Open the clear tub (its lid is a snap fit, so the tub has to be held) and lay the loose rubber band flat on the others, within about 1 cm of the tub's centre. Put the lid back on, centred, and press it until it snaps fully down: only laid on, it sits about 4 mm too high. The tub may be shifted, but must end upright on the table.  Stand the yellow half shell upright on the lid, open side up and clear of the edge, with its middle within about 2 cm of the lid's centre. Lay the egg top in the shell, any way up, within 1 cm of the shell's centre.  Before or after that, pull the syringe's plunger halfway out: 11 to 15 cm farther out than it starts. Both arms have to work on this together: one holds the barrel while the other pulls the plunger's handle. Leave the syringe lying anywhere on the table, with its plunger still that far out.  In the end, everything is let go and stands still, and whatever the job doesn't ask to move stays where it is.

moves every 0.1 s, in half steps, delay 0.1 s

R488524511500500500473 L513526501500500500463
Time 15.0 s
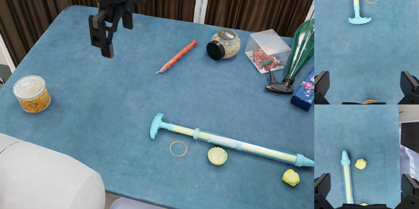C551 R596608325497600495465494407085e558520218 L481603371499600504463503407085e440521257

R475548523502498499473 L523552500500498500463
R463570534502498499474 L535578501498498501463
R450590540500498500489 L545600497496496499479
R445598543 L551608497494494500495
R446600545 L553608497493494498500
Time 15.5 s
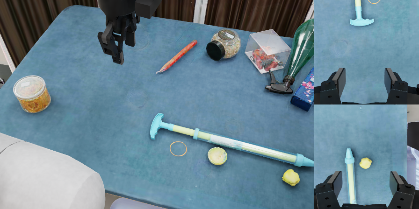C551 R592616330500600498467498406058e559518222 L485613372498600505463504407048e442519261

R446598545497500505500 L553606497493494498500
R448598545 L553604497493494498500
R448596545499500504500 L551602497495494497500
R448596545 L551602497495494497500
R445596543499498502500 L551604497495494497500
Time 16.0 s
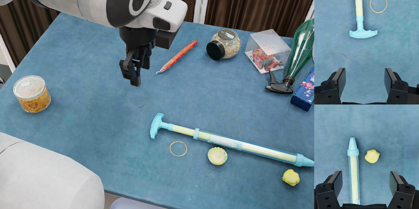C551 R585631338500600499468499405058e563514235 L493630372499600504465503406048e447515273

R445598541 L550604495493494498500
R445598541 L552604495493492498500
R445598541 L552604495493492498500
R447598543499500504500 L552606495494492500500
R448594547 L550604493494494500500
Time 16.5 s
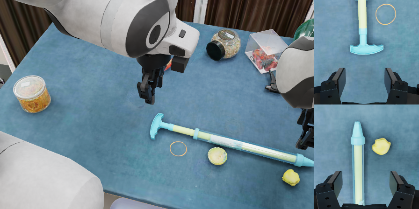C551 R577646344501600500470500405058e566513251 L500646372499600503467502406048e454513287

R460572537 L540580494494494500500
R467568533 L534572497496496499500
R473562530498498501500 L532564502
R476560527 L530558505
R479552522 L525550502498496501500
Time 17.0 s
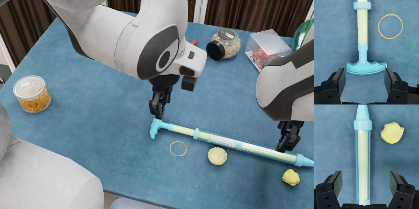C551 R572656349500600500470500405058e569514264 L504657371500600501469501405048e460513300

R481550515 L519546501
R487544512 L515542502
R488542511 L513540503
R490538509 L511538501
R492536508 L509536502
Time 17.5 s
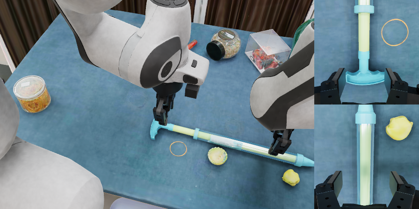C551 R570663350500600500470500404058e571516272 L506664371500600500470500405048e464515307

R492536508 L509534502
R494536508 L509534502
R494534508 L507530502
R496528507 L507524502
R498522507 L505520505
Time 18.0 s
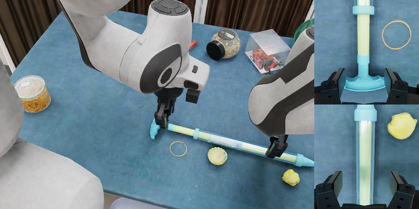C551 R569666351500600500471500404058e572517276 L507667371500600500470500405048e465516311

R498518507 L505516505
R500516506 L503514505
R499516504 L503512503
R497514505 L503512503
R497512503 L501510502
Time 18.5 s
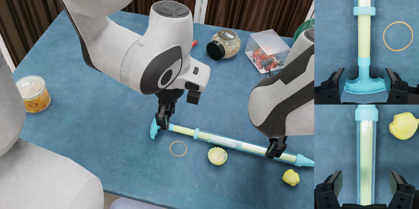C551 R570667351500600500470500404058e572517278 L507668371500600500470500405048e466516313

R497508503 L501506502
hold
hold
R500494500
R501494498
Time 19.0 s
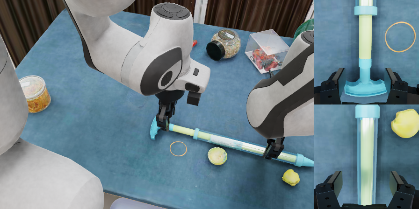C551 R569669352499600499470499404058e573518280 L507669372500600500470500405048e466517314

R501494498
R501494498
R501494498
R501494498
R501494498
R501494498
R501494498
R501494498 L498496499
R501494498 L498496501
R501496498
R501496496
R501498496
R500500494
R500500494
R500500494
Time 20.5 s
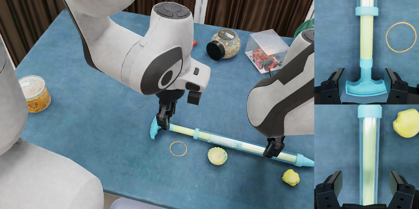C551 R569668352500600500470500404058e572518279 L508669372500600500470500405048e466517314

R500500494 L497500497
L497502495
L497502495
L497502495
L499500496
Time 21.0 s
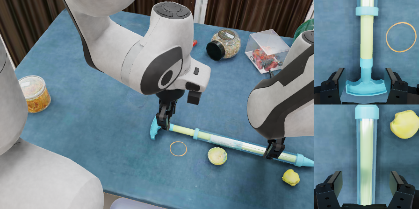C551 R569668351500600499470499404058e572518279 L507669372500600500470500405048e466517314

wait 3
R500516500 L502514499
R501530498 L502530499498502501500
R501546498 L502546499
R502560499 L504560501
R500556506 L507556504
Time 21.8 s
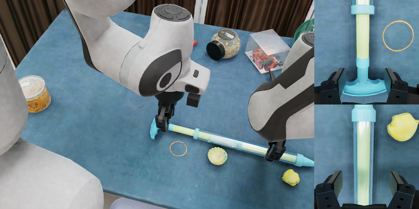C551 R570669350500600499471499404058e573518279 L507670371499600500470500405048e467517314

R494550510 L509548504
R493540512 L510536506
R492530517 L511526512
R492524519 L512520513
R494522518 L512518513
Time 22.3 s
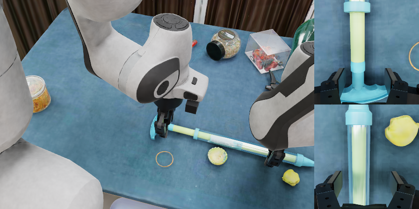C551 R570673349500600498471499404058e574519283 L506674370499600499469499405048e468519319

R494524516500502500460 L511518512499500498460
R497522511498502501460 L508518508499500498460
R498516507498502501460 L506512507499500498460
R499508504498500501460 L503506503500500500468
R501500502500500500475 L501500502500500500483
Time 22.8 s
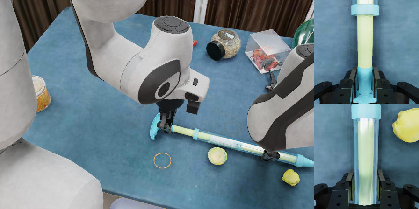C551 R569676351500600499470499405025e574521286 L508677371500600500469500405017e470520322

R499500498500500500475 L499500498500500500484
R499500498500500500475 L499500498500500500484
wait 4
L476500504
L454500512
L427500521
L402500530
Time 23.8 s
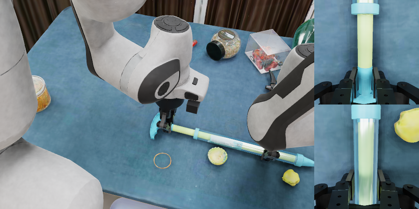C551 R569676351500600499470499405025e574521287 L506677372500600500469500405017e469520322

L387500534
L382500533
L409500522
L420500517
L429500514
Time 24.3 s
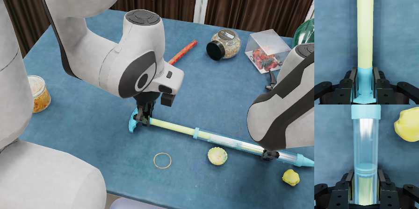C551 R569676351500600499469499405025e574521287 L491677378499600500469500405017e464520323

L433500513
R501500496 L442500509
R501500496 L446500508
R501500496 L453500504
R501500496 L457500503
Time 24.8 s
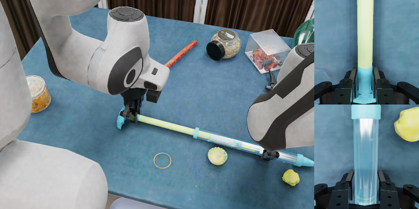C551 R569676351500600499469499405025e574521287 L484677381499600500469499405017e462520324

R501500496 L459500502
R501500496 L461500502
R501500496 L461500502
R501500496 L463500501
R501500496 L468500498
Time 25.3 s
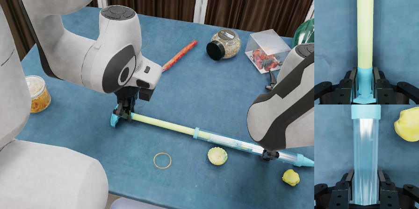C551 R569676351500600499469499405025e574521287 L480677382499600500469500405017e461520324

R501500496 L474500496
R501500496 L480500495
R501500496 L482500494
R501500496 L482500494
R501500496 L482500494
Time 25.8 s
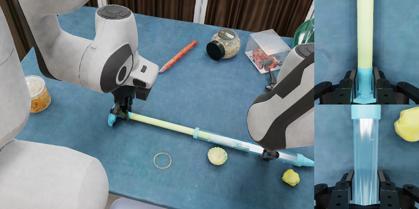C551 R569676351500600499469499405025e574521287 L478677382499600500469500405017e460520324

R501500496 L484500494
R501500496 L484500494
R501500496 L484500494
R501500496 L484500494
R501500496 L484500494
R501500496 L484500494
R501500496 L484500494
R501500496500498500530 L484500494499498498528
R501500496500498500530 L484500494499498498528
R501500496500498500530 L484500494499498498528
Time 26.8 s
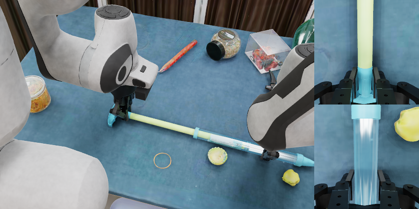C551 R569676351500600499470499405030e574521287 L478677382499600500469500405021e460520324

R500498500500500500521 L486498495499500498520
R501494510502502499508 L495496495499502498506
R502492516 L501494498
R502492516 L508492498
R502492514 L510492499
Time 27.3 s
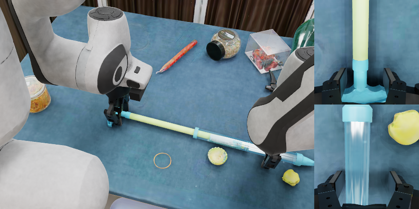C551 R569677349500600498471498404055e574521287 L475678382500600499470499405045e459520325

R501494510 L508492500
R502496506 L504492501
L501492502
L499492502
R501476498 L496464501
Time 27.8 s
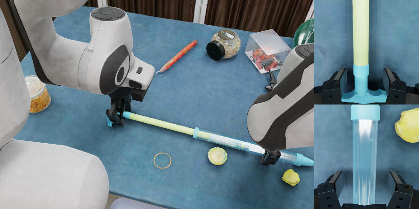C551 R569676351500600499471499404055e574521286 L477677382500600499469500405045e459519323

R501452498 L494438502
R501430498 L471426501499498502540
R498410494 L447424503499498502540
R497400490 L423440506499496502540
R497398488 L406460506498494501527
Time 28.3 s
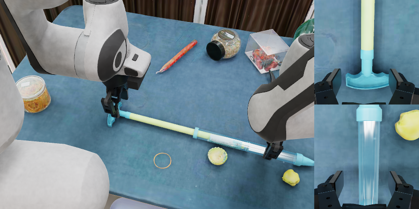C551 R570668353501600499469500405055e573518280 L472667385500600501470501405071e457516315

R498424484 L400478505498494501514
R497452482 L398488506496494501500
R494478479 L403492507496494501500
R494494477497498505500 L406492510494494502500
R492500477495498505500 L407488514496494501500
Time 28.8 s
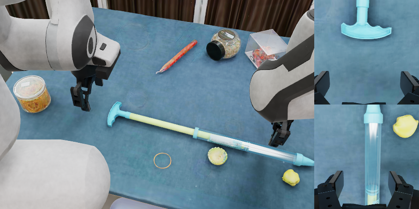C551 R570658354502600500469501405055e570515270 L455664387500600502474502403085e453515310

R493498479497498505500 L406486520496496501500
R494496483 L405484523496496501500
R497494488 L405486523494496502500
R500492494 L405488523494494502500
R501492498 L403490523494494502500
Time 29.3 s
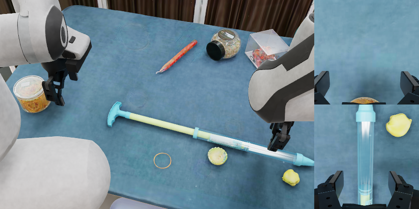C551 R569659351500600499470499405055e570515270 L438661390500600502478502403085e450515310

R502494499 L401492524494496502500
L401496524494496502500
L399500524494496500500
L401506526492496500500
R499504502 L427512521492496500500
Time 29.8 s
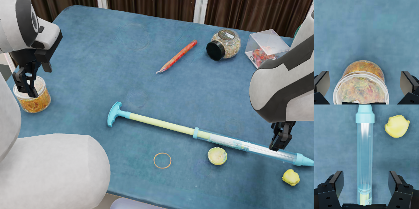C551 R570658351500600499470499405055e570514268 L421656393500600503481503402085e447515310

R499504502 L435516521492496500500
R499504502 L445518518492496500500
R499504502 L447516518492496500500
R499504502 L448516516492498500500
R499504502 L454520514492498500500
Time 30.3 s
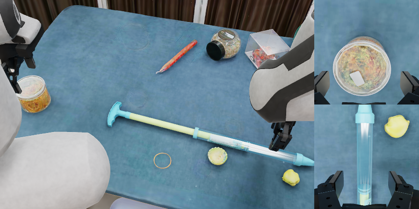C551 R570658351500600499470499405055e570514268 L410655396500600503483503401085e444516313

R499504502 L460524512494498500500
R499504502 L465528509494498500500
R499504502 L469528508492498500500
R499504502 L469528508492500500500
R499504502 L470528510494500500500
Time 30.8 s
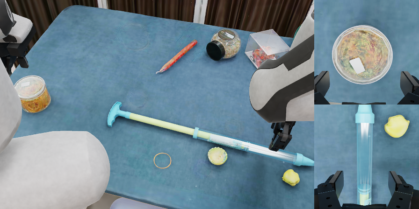C551 R570658351500600499470499405055e570514268 L405656397500600502484502401085e443517316

R499504502 L471526509494500500500
R499504502 L475524508494498500500
R499504502 L479522507494498500500
L483520506
L485518506
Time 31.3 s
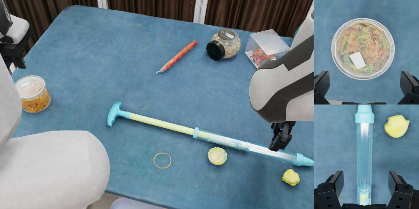C551 R569658351500600499470499405055e570515268 L404657397500600502485502401085e442517318

L487518505
R501500504 L486518504494500502500
R501500504 L488518503
R500498506 L493514504
R502498506 L499508502
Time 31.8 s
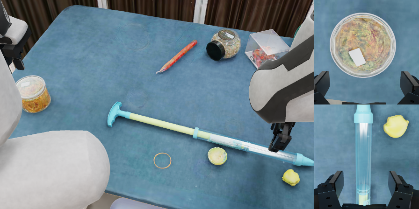C551 R569659350500600499470499405055e570515268 L402659398500600501485501401085e442518320

R501498504
L504496501
L504492499
L501492496
L499494496
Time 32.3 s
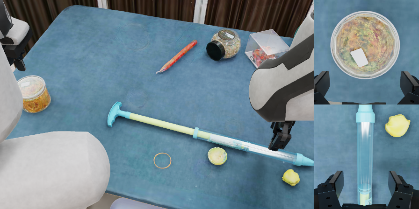C551 R569658351500600499470499405055e570515268 L402660399500600499485499401085e441519322

L499494496
L501494496
L501494496
L501494496
L501494496
L503494495
L503496495
L503498495
L503502495
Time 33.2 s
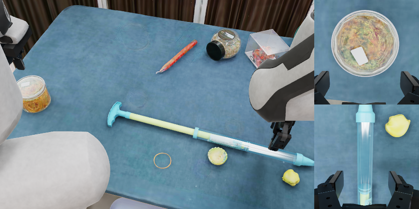C551 R569658351500600499470499405055e570515269 L402659399500600500484500401085e441519321

L501502496
L501502498
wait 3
L493516504
L489530507
L489546507
L492556508
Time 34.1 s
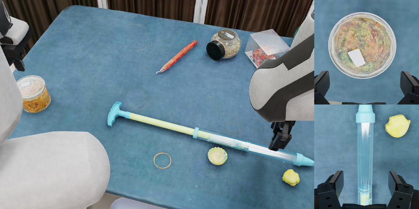C551 R570658351500600499470499405055e570515269 L402660397500600499485499401085e441519322

L492558510
L495550512
L497538513
L498526515
L498520517
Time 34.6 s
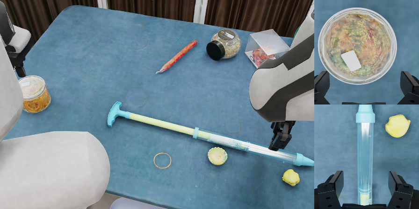C551 R570658351500600499470499405055e570515269 L401665397499600498485498401085e441520325

L506518517
L512516515
L512516513
L513514509
L516514506
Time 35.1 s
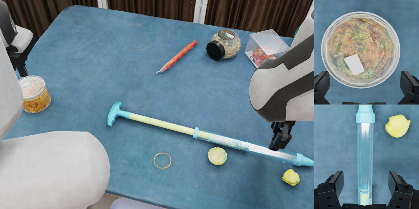C551 R570658351500600499470499405055e570515269 L402665397499600499485499401085e441520325

L516512506
L520512505
L524510504
L520508505
L517508504
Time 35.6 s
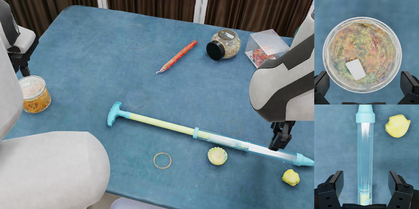C551 R570658351500600499470499405055e570515269 L404666397499600499484499401085e441520325

L514506505
L511506503
L509506504
L509506504
L509506504
L507504504
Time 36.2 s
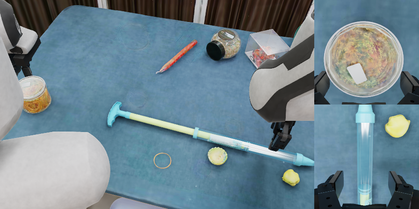C551 R570658351500600499470499405055e570515269 L405666397499600499484499401085e441520325

L503502503
hold
hold
hold
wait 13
L498502501500500500460
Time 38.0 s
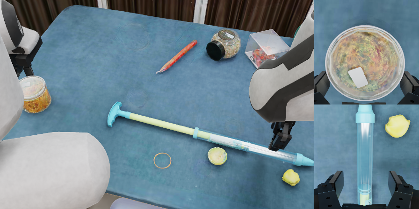C551 R570658351500600499470499405055e570515269 L406667398500600500485500401085e442521325

L498502501500500500460
L498500501500500500460
L499502498499500498460
L499502498499500498460
L499502498499502498460
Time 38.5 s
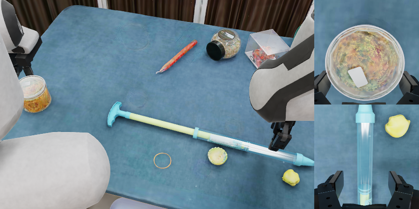C551 R570658351500600499470499405055e570515269 L406666398500600500485500401082e442521326

hold
hold
hold
hold
L508484498
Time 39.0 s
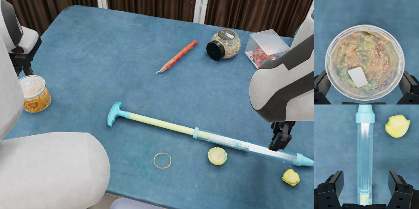C551 R570658351500600499470499405055e570515269 L406666398500600500485500401082e442521326

L516466498
L545460499
L572456500
L598454502
L611454498
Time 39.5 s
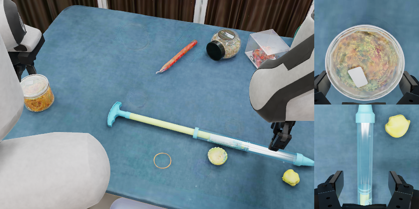C551 R570658351500600499470499405055e570515269 L410666399501600500484500401082e443520325

L615456491
L611458483
L606458479
L602458480
L600458480
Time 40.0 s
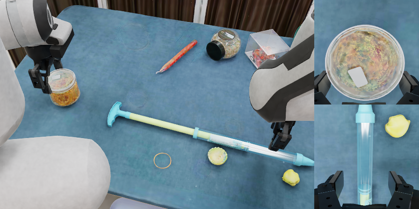C551 R570658351500600499470499405055e570515269 L429663402502600499484500401082e447518322

L600458480
R476502521503498510530 L600460480
R455506541504496522530 L598460481
R435508560506494530529 L598460481502498506490
R425512575507494533516 L596462481502498506490
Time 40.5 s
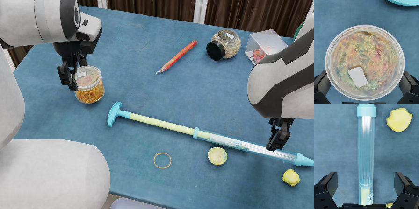C551 R567658353495600501471499404075e570515270 L448661402503600499484500401082e452517319

R420516583507492535500 L594462482502498506490
R417518586506492538500 L594462480
R417520586506492538500 L591460483
R419518587506492538500 L591460485
R421516587506492538500 L590460489502498506490
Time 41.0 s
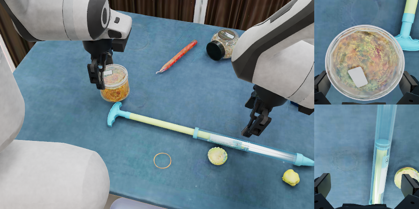C551 R553659364474596506475499403085e570518279 L466659402503600499484500401082e455517318

R421514585506492540500 L589460491502498506490
R421510585507492542500 L589460493502498506490
R419508585507492544500 L588462496502498506490
R417506586507492544500 L588474496502498506490
R417504588507492544500 L586486498502498508490
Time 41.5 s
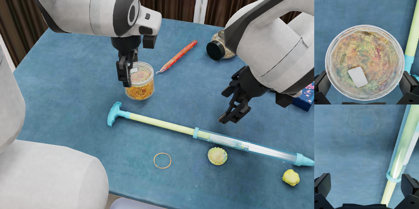C551 R539662378453588509479499402085e574525292 L486656401503600499484500401082e459517318

R415504588507492544500 L565514497500498508490
R414502591508492546500 L548538500500498506490
R414502591508492546500 L523548502500498506490
R419500587510492545500 L510546508502498506490
R439496574508494537500 L504530509503498505490
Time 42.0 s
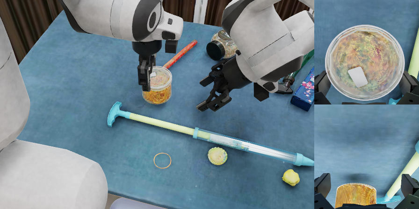C551 R527663389437577510483499401085e578532302 L495661400502600497484498401082e462519321

R448506555507496527500 L503514510505498505490
R459512540505498519500 L503502510507498504490
R460514529504500514500 L501496510507500504490
R463512524503500512500 L500494508507500504490
R471504524504500509500 L500492506505500505490
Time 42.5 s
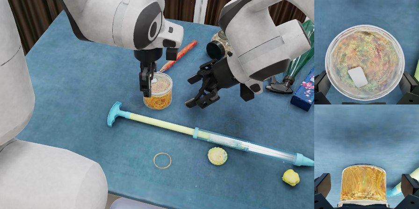C551 R519668394429570509486498401085e581541310 L495667400502600497484497401082e463521326

R475504525506500507500 L500492506505498505490
R478502526506502507500 L500494506505498505490
R475504525506502507500 L500494506505498505490
R474506525506502507500 L500496506505498505490
R474508525505500505500 L500498506505500505490
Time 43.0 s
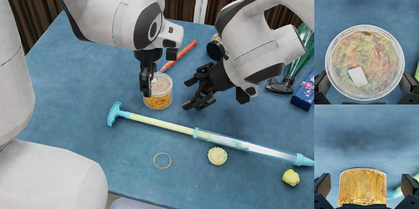C551 R518670395428569509486498401085e582543312 L495667400502600497484497401082e463521326

R474506525505500505500 L500498506505500505490
R477500524503500505500 L500498506505500505490
R481496523503500505500 L500498506505498505490
R486492524505502505500 L500498506505498505490
R490492523505502505500 L499498504505498505490
